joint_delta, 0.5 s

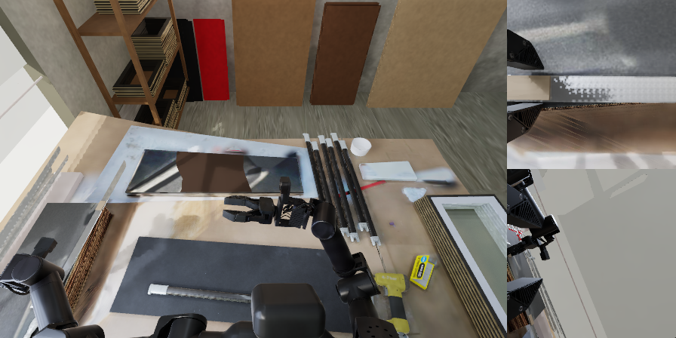R joints -48 -13 25 -109 -77 53 21, 397 173 465, -4 99 13, 92 9 -38, 61. L joints 13 74 34 -56 -19 46 -82, 200 844 138, 5 15 -99, -3 -99 -15, 41. Camera -45 55 1185, 65 3 -76, 5 -100 0

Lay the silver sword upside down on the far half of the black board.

R500500500500500500500501 L494507485509509503497459
